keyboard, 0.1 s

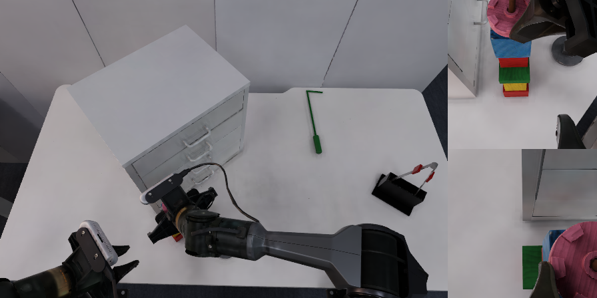R -115 676 215, -35 82 45, 78 0 63, 55. L -197 624 94, 52 74 42, 63 1 -78, 29. Camera 892, -1 88 48, 100 1 0

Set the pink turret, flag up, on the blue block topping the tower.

R> d1 f1 x10
